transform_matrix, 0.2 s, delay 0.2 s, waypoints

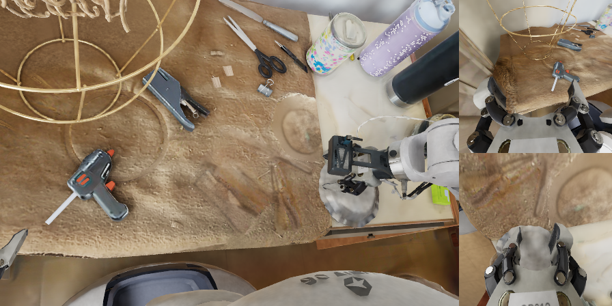R 331 -270 21, 11 42 -90, 97 -25 0, 56. L 251 339 154, 92 -28 -27, -29 -96 1, 126. Camera 148 188 719, 30 -32 -90, -10 -95 30
right matrix: 0.223 0.969 0.110 0.331 0.871 -0.248 0.424 -0.270 0.438 0.001 -0.899 0.021; gripper: 0.056
left matrix: 0.258 -0.285 0.923 0.251 -0.067 -0.958 -0.278 0.339 0.964 0.010 -0.266 0.154; gripper: 0.126

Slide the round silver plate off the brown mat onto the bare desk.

right matrix: 0.215 0.971 0.103 0.297 0.881 -0.238 0.409 -0.329 0.422 0.002 -0.907 0.021; gripper: 0.055
